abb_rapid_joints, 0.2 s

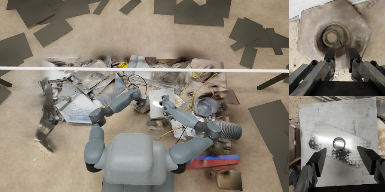R joints -22 39 -47 96 98 -27 47, 479 -226 154, 41 0 -91, 10 -99 4, 60. L joints 17 -75 40 -62 22 32 68, 471 3 112, -3 -14 -99, -98 17 1, 17. Camera 62 -46 1572, 32 1 -95, 1 -100 -1
T_ROB_R: MoveAbsJ [-22.2,39.3,-47.4,96.3,97.7,-27.4,46.7], vmax, fine, tool0;
T_ROB_R: g_MoveTo 60.2;
T_ROB_L: MoveAbsJ [16.8,-74.9,40.3,-61.9,21.7,31.6,68.0], vmax, fine, tool0;
T_ROB_L: g_MoveTo 16.9;

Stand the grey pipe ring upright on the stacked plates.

T_ROB_R: MoveAbsJ [-21.9,38.7,-47.0,97.8,98.2,-27.8,47.2], vmax, fine, tool0;
T_ROB_R: g_MoveTo 60.8;
T_ROB_L: MoveAbsJ [16.1,-74.2,40.3,-64.0,21.6,32.4,68.8], vmax, fine, tool0;
T_ROB_L: g_MoveTo 16.4;
